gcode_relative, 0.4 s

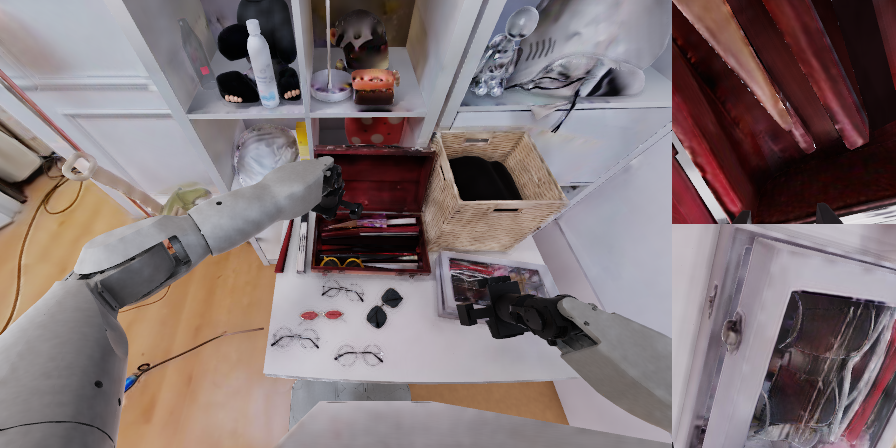R 325 -302 177, 34 -2 -94, 93 14 33, 80. L 626 83 121, 9 -1 -100, -91 40 -9, 23. Base. Head 0 58. Camera 160 60 804, 53 0 -85, 0 -100 0

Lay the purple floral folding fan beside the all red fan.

T1 G91 G1 X0.0 Y0.0 Z0.0 A0.0 B0.0 C0.0 S79.5
T2 G91 G1 X6.2 Y-33.3 Z0.0 A-1.1 B-0.4 C15.8 S22.3
